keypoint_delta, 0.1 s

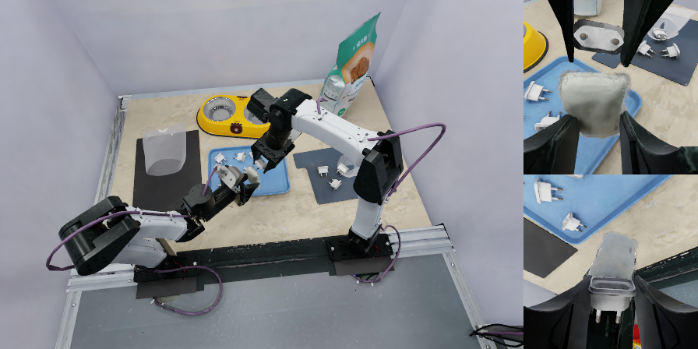R -12 707 431, -19 98 5, 75 18 -64, 39. L -44 753 401, 73 4 68, 68 0 -73, 34. Camera 889, -2 87 49, 100 2 0

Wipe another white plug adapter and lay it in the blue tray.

R501503501533507478475493527 L501498500477495524524495474
